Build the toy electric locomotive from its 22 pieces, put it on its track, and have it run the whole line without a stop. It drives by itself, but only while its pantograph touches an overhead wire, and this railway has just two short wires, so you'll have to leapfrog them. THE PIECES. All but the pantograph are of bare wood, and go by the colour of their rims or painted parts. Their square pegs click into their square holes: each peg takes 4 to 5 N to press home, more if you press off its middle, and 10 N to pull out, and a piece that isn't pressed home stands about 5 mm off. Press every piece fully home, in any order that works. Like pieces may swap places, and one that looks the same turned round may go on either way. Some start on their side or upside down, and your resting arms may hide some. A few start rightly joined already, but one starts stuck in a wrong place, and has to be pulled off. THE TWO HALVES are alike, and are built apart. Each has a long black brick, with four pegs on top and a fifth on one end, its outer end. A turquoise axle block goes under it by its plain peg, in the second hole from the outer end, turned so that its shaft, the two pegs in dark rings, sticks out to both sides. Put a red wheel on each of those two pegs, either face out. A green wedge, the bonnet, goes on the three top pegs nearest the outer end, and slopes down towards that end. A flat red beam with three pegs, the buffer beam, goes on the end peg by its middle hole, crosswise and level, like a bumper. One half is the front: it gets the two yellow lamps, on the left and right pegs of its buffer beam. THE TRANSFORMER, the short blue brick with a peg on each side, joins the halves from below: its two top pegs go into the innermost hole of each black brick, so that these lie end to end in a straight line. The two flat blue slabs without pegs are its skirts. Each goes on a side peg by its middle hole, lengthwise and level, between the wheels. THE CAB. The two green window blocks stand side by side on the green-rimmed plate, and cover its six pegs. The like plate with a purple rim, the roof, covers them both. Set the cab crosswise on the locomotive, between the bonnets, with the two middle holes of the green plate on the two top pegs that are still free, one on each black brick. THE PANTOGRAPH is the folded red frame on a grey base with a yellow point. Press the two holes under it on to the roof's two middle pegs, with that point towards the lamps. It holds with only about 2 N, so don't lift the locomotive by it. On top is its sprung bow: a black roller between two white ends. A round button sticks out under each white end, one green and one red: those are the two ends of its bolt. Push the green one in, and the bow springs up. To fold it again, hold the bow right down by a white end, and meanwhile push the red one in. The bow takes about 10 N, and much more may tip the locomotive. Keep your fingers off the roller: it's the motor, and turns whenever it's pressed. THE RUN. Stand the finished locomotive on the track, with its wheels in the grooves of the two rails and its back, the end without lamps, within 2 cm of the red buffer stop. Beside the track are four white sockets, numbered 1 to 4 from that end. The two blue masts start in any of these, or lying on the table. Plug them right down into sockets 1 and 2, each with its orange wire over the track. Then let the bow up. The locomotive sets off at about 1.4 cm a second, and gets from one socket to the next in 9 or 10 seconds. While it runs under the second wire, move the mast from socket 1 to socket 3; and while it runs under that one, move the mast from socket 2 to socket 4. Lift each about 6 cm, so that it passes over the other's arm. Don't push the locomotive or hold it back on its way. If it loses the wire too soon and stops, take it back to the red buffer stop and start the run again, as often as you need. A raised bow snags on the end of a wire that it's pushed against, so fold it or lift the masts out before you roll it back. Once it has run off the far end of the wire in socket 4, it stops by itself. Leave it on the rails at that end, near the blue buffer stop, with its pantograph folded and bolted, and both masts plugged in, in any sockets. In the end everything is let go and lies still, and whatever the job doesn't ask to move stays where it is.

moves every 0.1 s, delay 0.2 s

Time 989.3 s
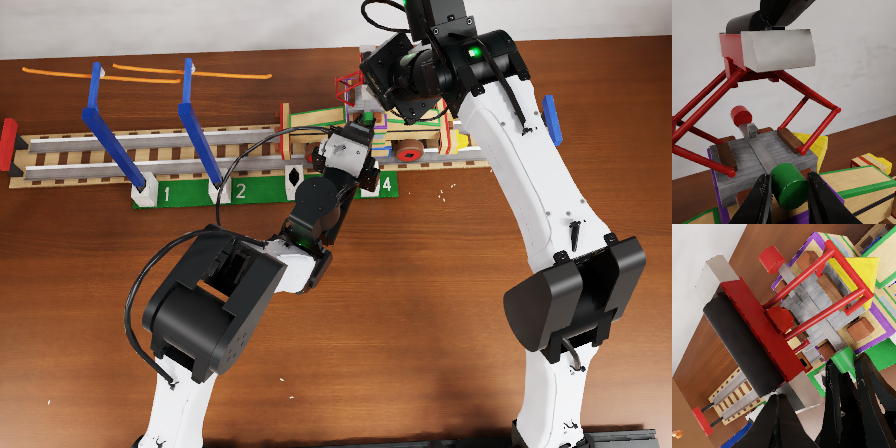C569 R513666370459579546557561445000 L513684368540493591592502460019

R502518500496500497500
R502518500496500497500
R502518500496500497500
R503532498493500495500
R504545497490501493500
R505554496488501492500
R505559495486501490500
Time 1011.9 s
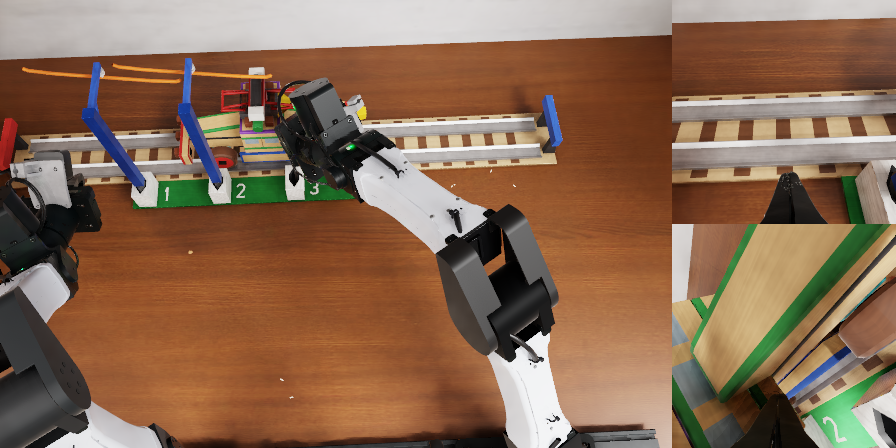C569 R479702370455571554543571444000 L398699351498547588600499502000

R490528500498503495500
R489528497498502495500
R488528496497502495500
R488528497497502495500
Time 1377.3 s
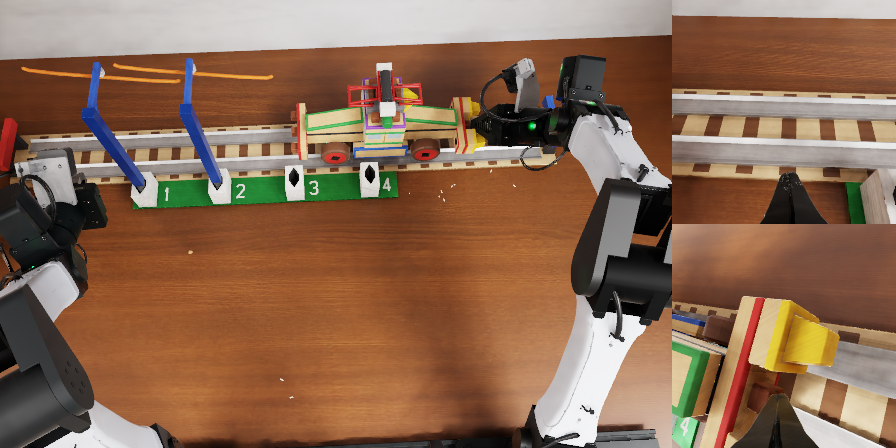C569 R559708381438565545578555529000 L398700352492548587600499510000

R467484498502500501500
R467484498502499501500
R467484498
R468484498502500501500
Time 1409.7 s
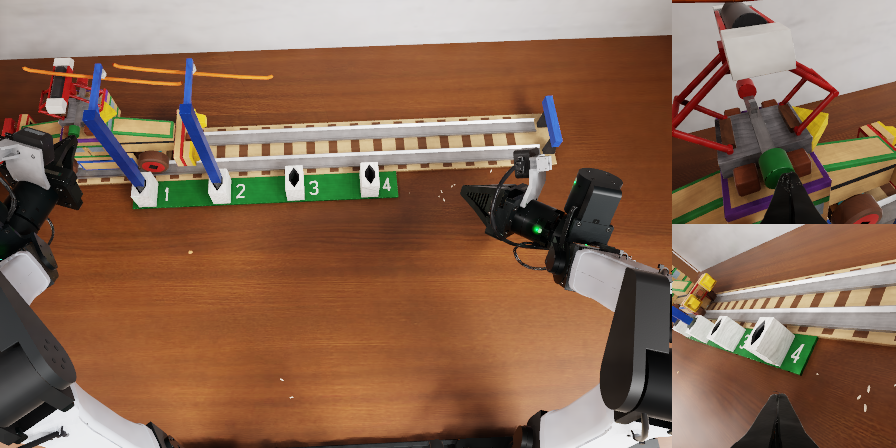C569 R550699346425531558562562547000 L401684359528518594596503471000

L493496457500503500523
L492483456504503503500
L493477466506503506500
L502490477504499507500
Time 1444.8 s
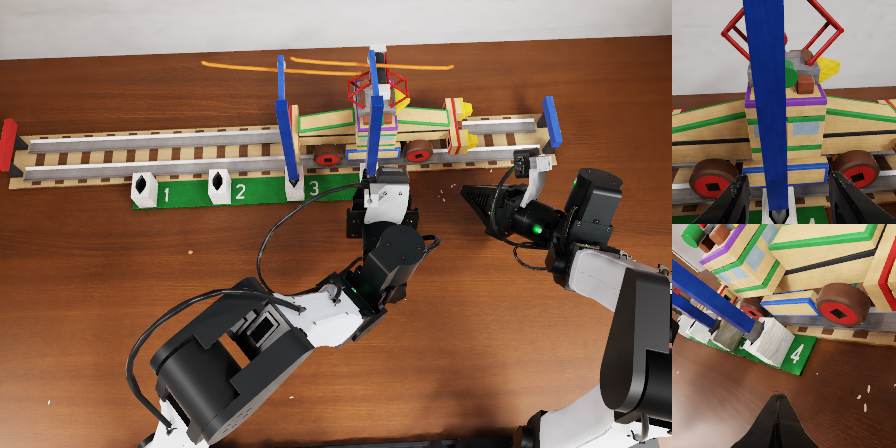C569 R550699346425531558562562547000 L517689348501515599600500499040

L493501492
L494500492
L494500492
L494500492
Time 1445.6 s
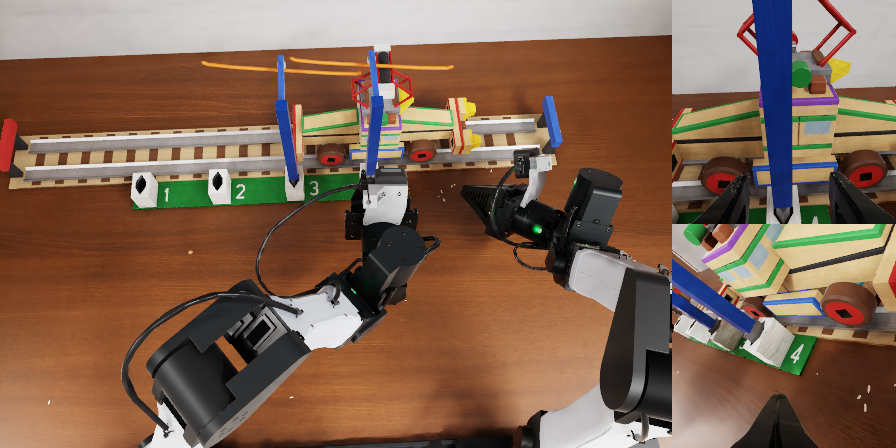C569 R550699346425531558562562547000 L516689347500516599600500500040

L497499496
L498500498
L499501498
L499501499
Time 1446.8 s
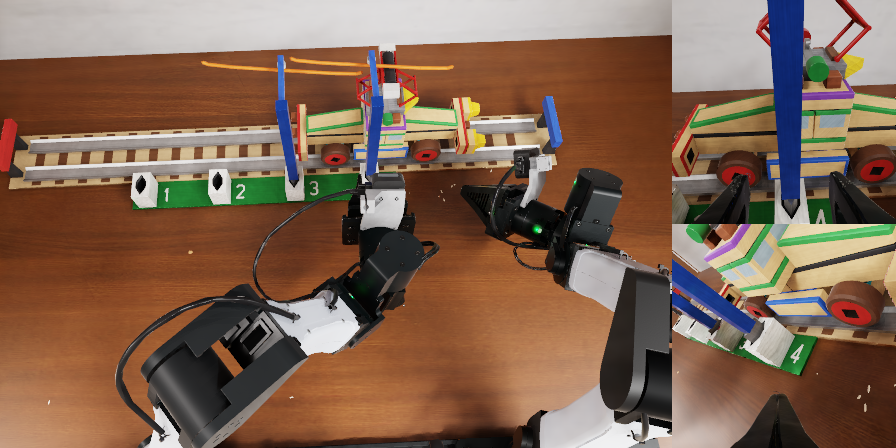C569 R550699346425531558562562547000 L515689346499516599600501501040

hold
hold
hold
hold
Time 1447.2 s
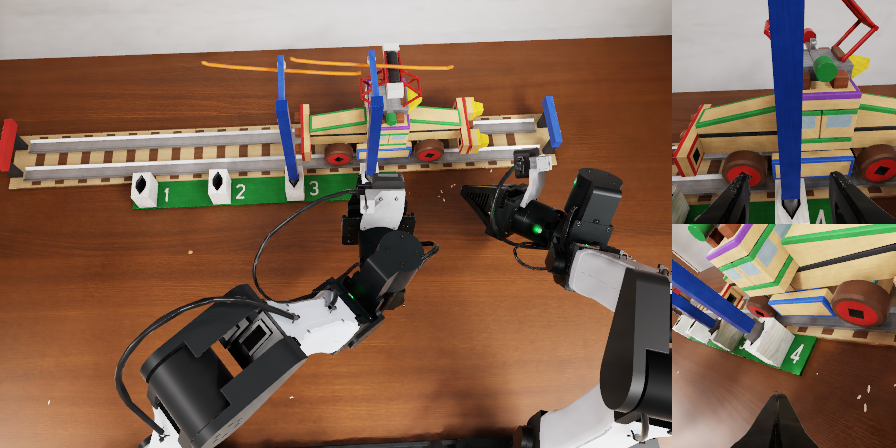C569 R550699346425531558562562547000 L515688346499516599600501501040

hold
hold
hold
hold
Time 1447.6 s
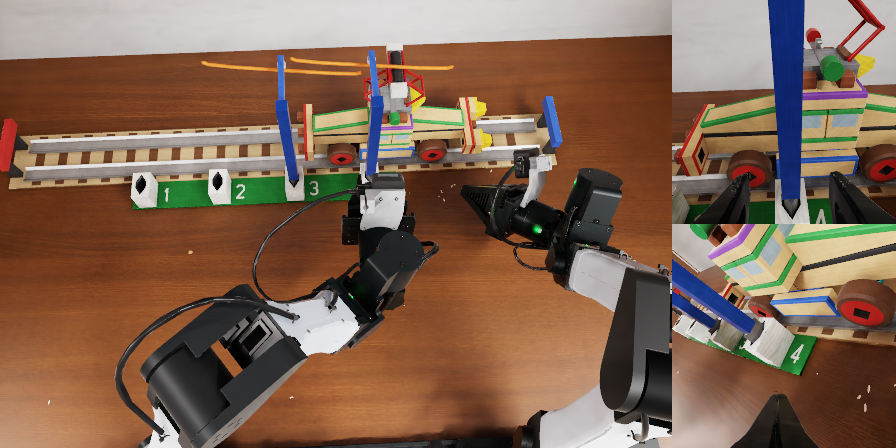C569 R550699346425531558562562547000 L515688346499516599600501501040

hold
hold
hold
hold
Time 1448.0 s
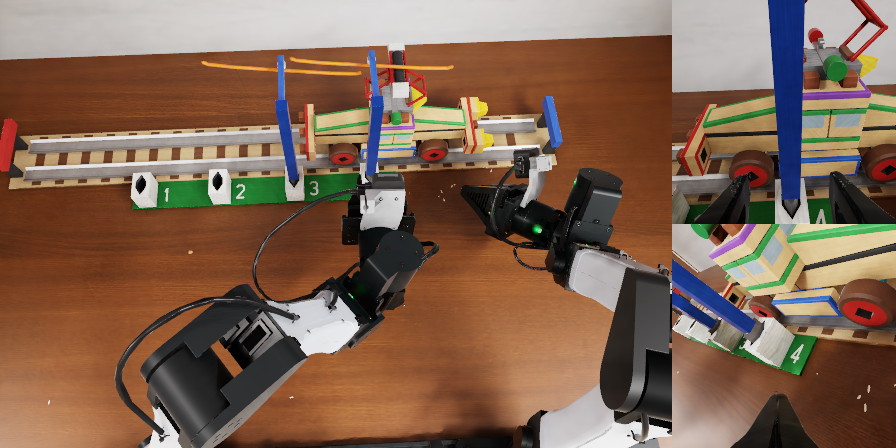C569 R550699346425531558562562547000 L515688346499516599600501501040

hold
hold
hold
hold
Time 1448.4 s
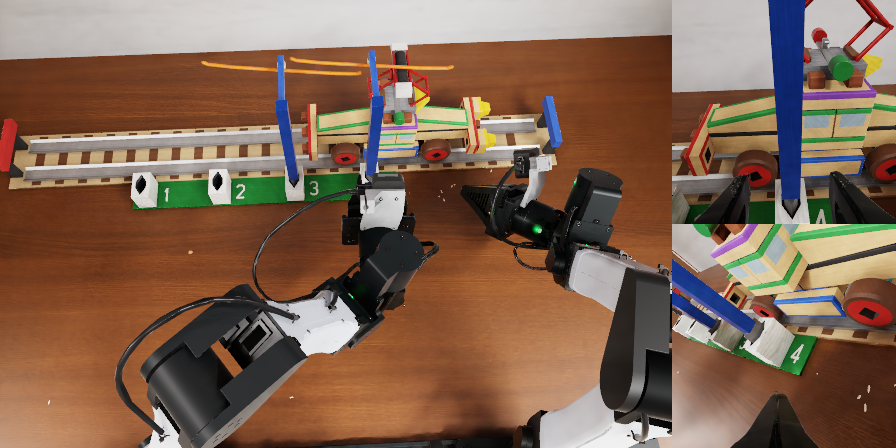C569 R550699346425531558562562547000 L515688346499516599600501501040

hold
hold
hold
hold
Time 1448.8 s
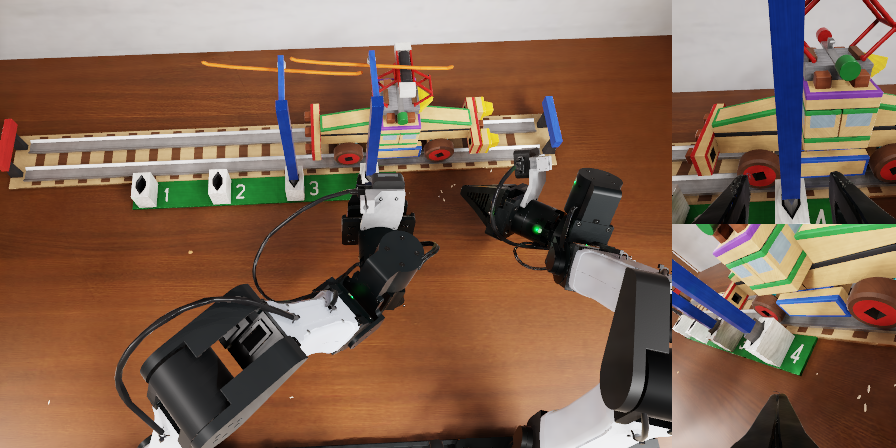C569 R550699346425531558562562547000 L515688346499516599600501501040

hold
hold
hold
hold
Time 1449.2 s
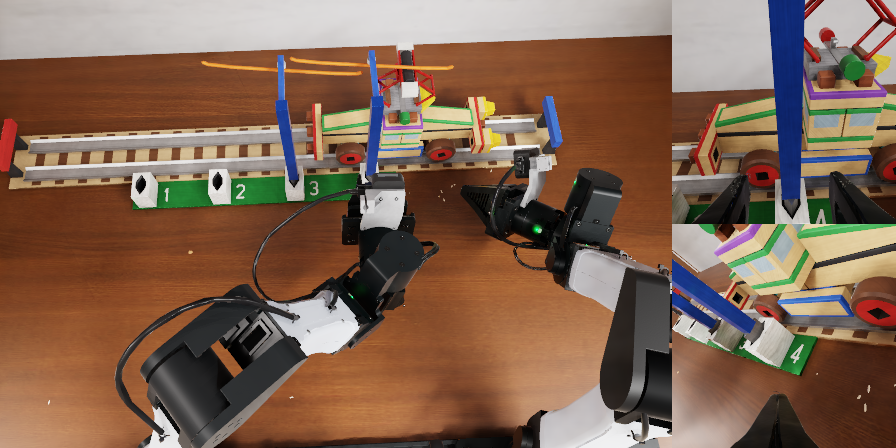C569 R550699346425531558562562547000 L515688346499516599600501501040

hold
hold
hold
hold
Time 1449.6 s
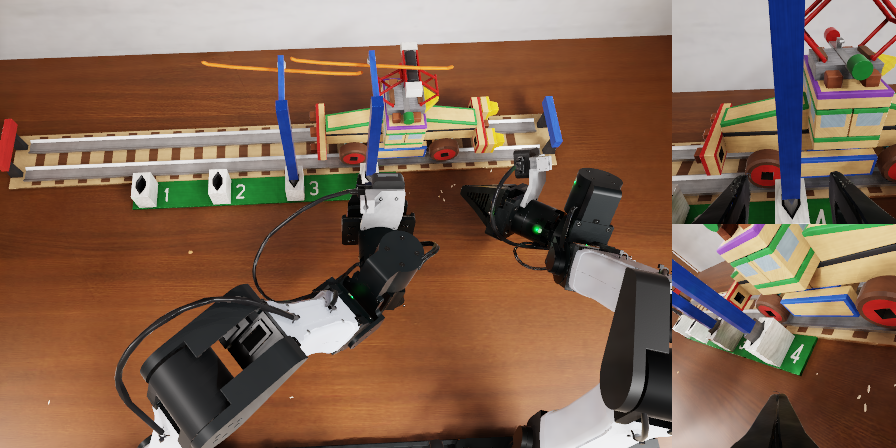C569 R550699346425531558562562547000 L515688346499516599600501501040

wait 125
L503507506501499499500
L505514513502498498500
L507529519
L508543523498500501500
L503535519
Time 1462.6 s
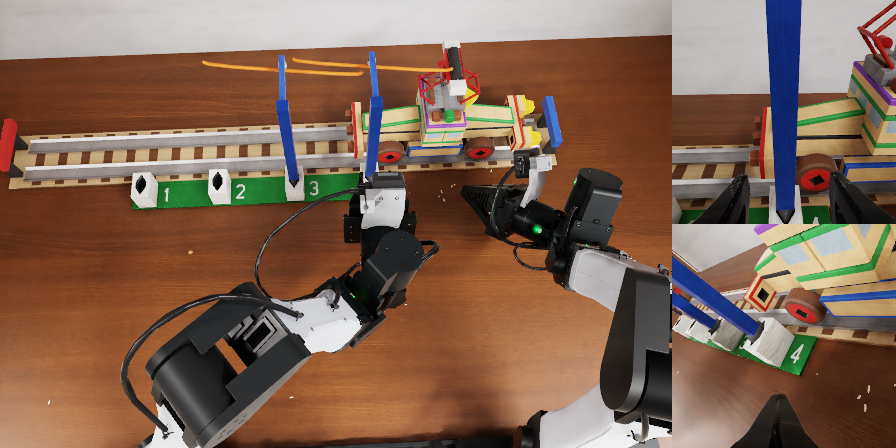C569 R550699346425531558562562547000 L516689347499514599600498502040

L501522525
L503511529500501500500
L503511531
L502512521
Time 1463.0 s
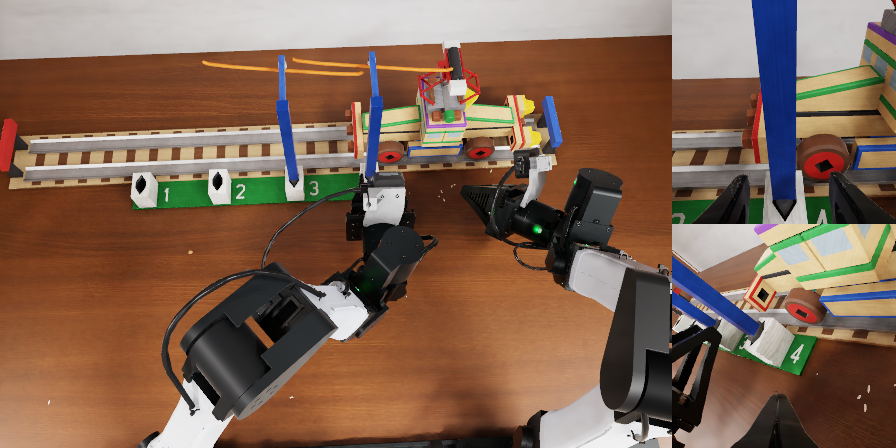C569 R550699346425531558562562547000 L516698352497516599600499503040

L502514518498502503500
L502512518499502503500
L502512518
L501512515
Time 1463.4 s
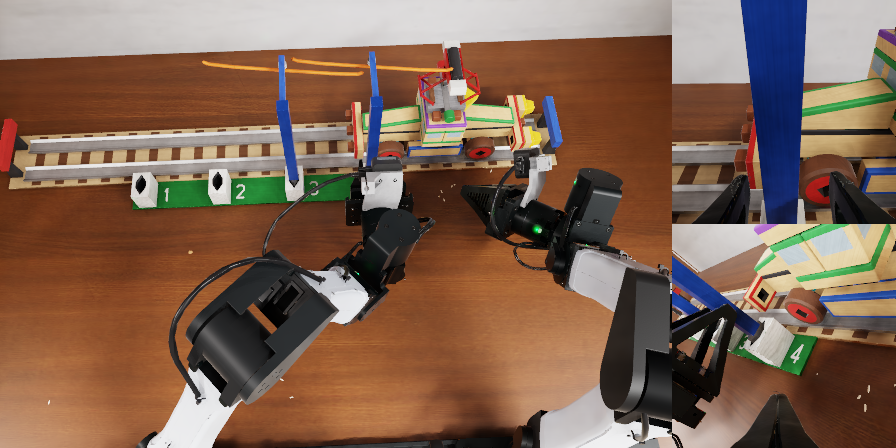C569 R550699346425531558562562547000 L516699358497515599600498503040

L501511512
L501510509499501502460
L501509507499501501460
L503508506499502501484
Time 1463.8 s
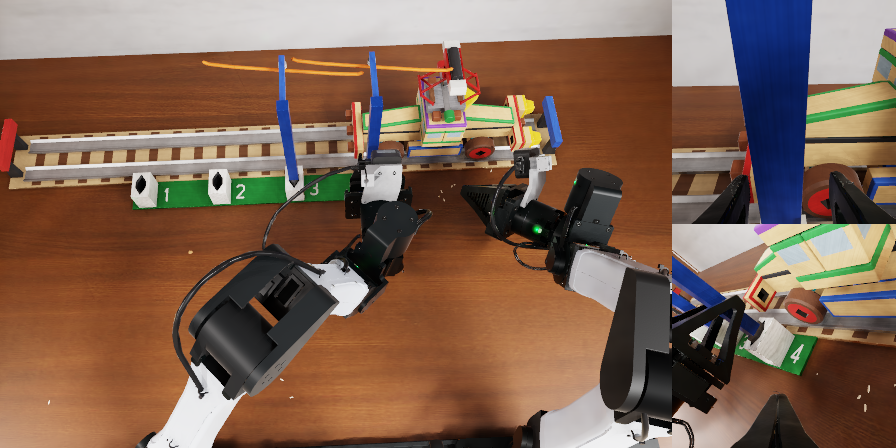C569 R550699346425531558562562547000 L515699361496515599600499504028

L504507505499502500484
L504509503499502501484
L503511502
L502510500
L502509499498502501490
L502509499
L501509499
L502509499
L501509499
L501509499
L502509499
L501509499
L502509499
L501509499
L502509499
L501509499
L501509499
L502509499
L502496501501500499490
L502482504505499496490
L502483504504499496490
L503484504504500497490
L503484504504500497490
L503484504504500497490
L503484504504500496490
L503484504504500496490
L503484504504500496490
L503484504504500497490
L503484504504500497490
L503484504504500497490
L503484504504500496490
L503484503504500497490
L503485503504500497490
L503485503504500497490
L503485503504500497490
L503485503504500496490
L503485503504500496490
L502486503504500496490
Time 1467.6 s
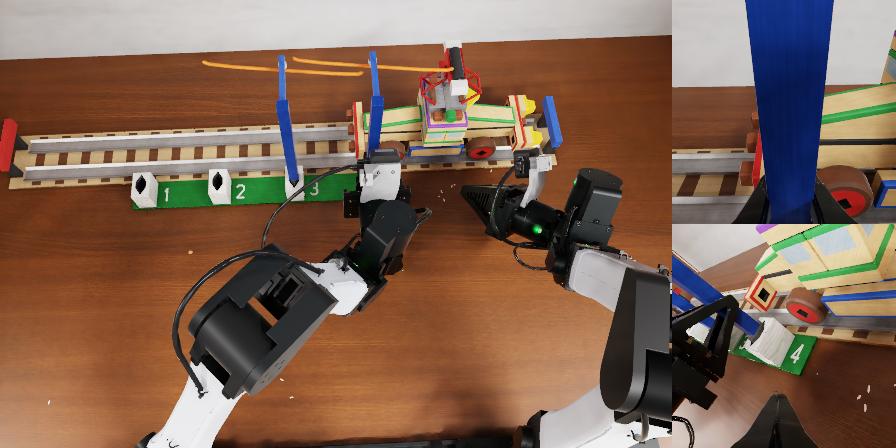C569 R550699346425531558562562547000 L515699361496515599600500504016

L502486503504500496490
L502486503503500496490
L502486503503500496490
L502486503504500496490
L502486503504500496490
L502486503503500496490
L502461504509499492490
L502436505515498489490
L500422503515498488490
L500426504514498488490
L498416503513499487490
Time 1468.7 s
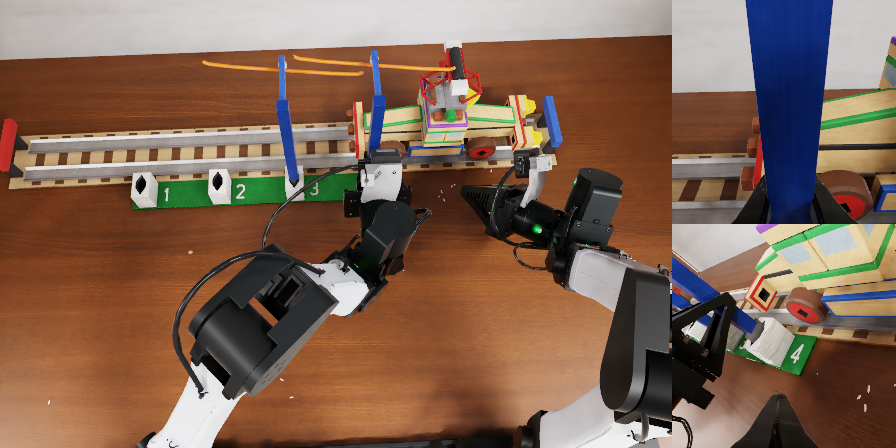C569 R550699346425531558562562547000 L515697361495513599600501505016

L498425501510500490490
L497433499508500492490
L498453500504500495490
L500472502500500499490
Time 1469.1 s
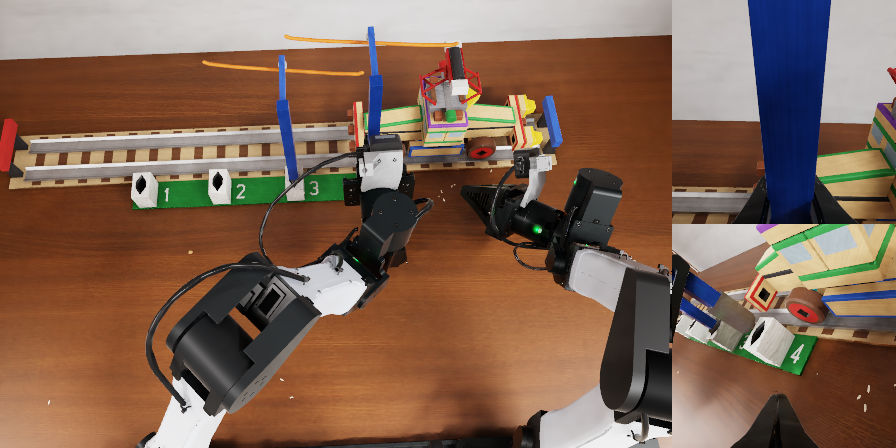C569 R550699346425531558562562547000 L515682361495506600600495505016

L490486494498501501490
L480487485499501501490
L479484484
L471483486501499498490
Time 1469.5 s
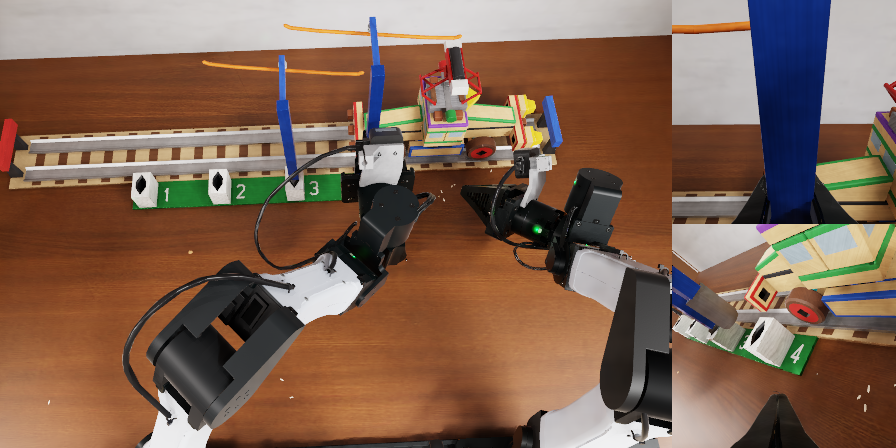C569 R550699346425531558562562547000 L513680359495510599600500505016

L465484487
L461485487502500498490
L459484490503500498490
L459485491503501499490
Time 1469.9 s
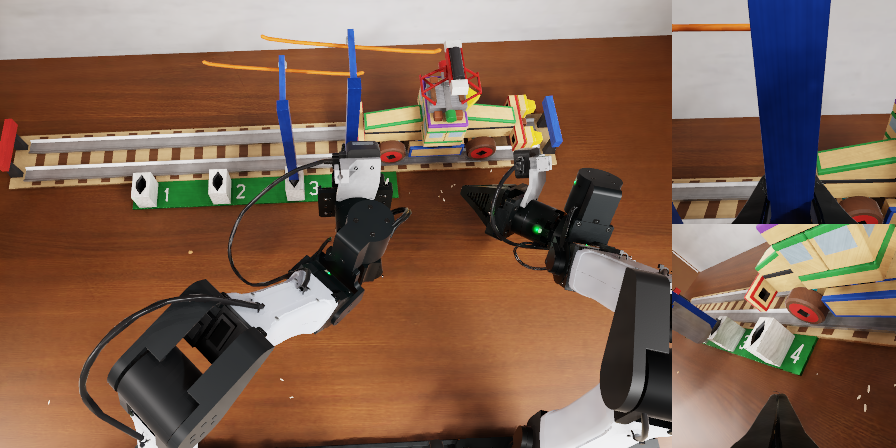C569 R550699346425531558562562547000 L504679353495512599600501505016

L462488492
L462490494502502500490
L461491496503503500490
L464491497503503500490
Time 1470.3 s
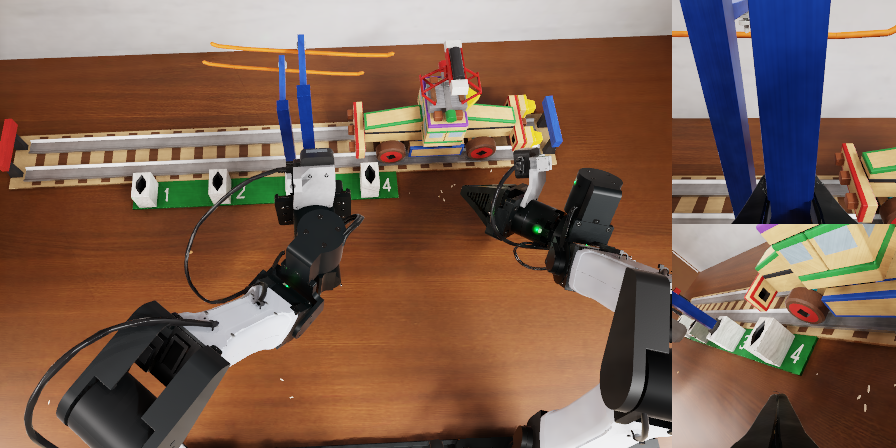C569 R550699346425531558562562547000 L490677350493511599600500507016

L464491500503503501490
L464491503503504501490
L466491504503505501490
L467496507502505501490
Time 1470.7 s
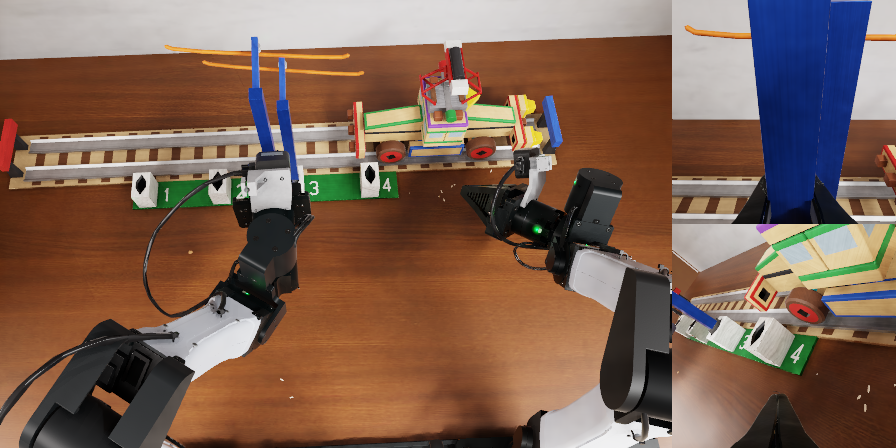C569 R550699346425531558562562547000 L476676349493510599600500507016

L469500510503506501490
L471503512502506502490
L475500519505505502490
L479500526506506502490
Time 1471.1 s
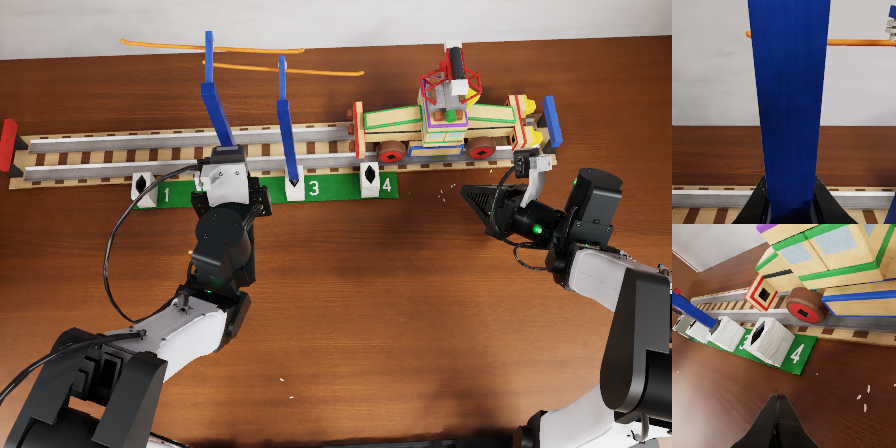C569 R550699346425531558562562547000 L461676352492508599600500508016

L489501523505506501490
L492497521504505501490
L495491518506505501490
L495490517506504501490
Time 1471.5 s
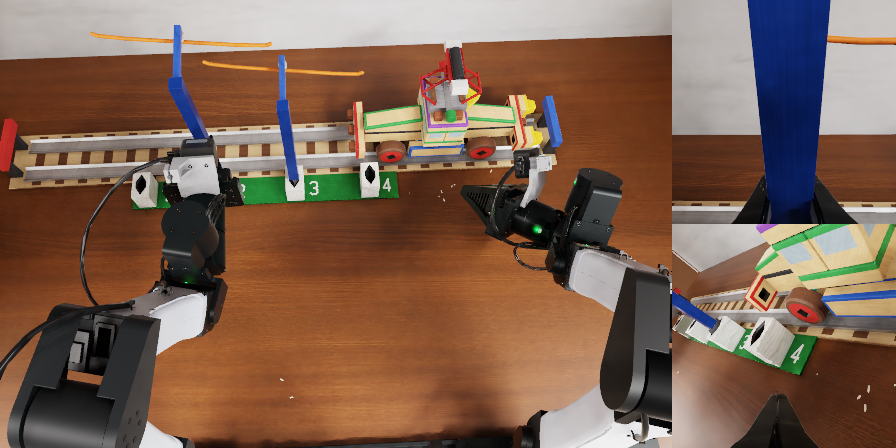C569 R550699346425531558562562547000 L452678356493505600600500507016

L495493514505503501490
L498508506499503501490
L499521500494502502490
L500523499493502502490
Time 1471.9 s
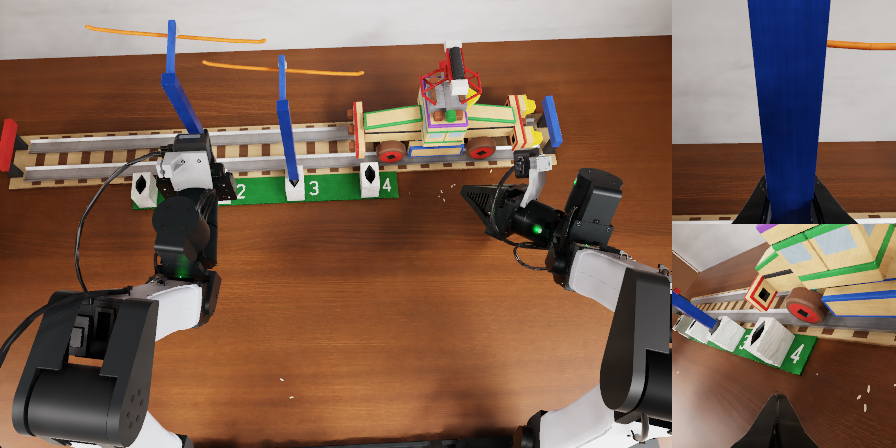C569 R550699346425531558562562547000 L450678359495502600600500505016

L499526498493502502490
L499527497493501501490
L499526497493501501490
L498526497493501501490
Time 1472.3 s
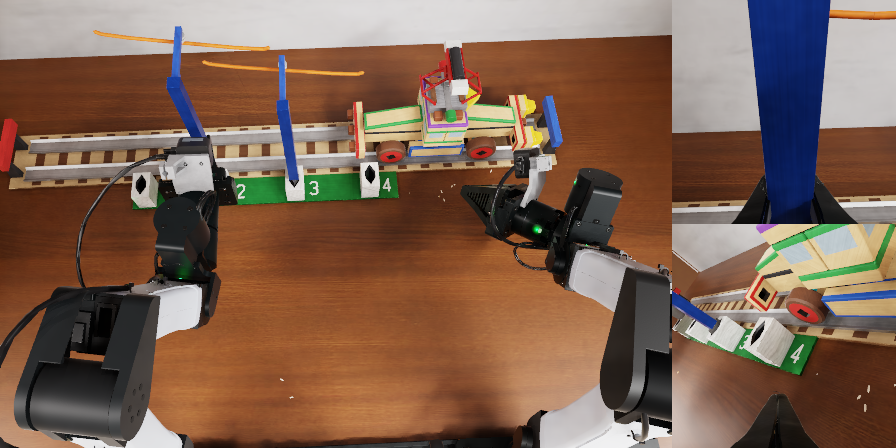C569 R550699346425531558562562547000 L450683358496507600600502504016

L498526496492501501490
L499520498494501501490
L500513501497500500490
L499524498495500500490
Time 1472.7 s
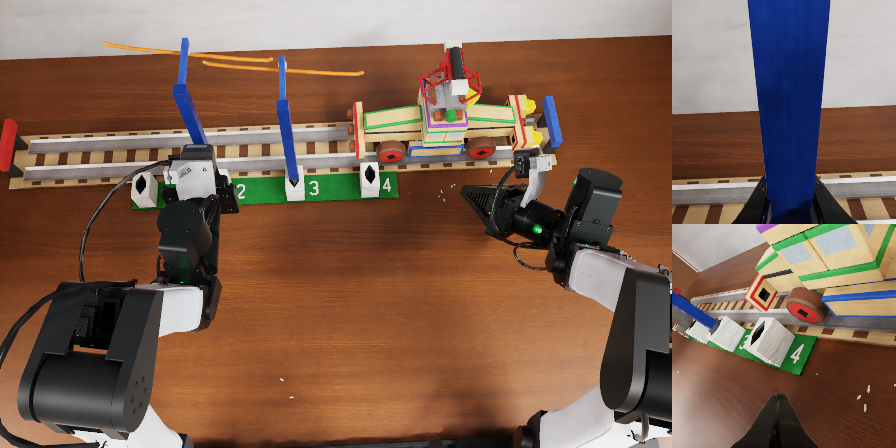C569 R550699346425531558562562547000 L450688357497513599600502503016

L499538493493500500490
L499540491492501501490
L498553488487501501490
L498566485481501502490
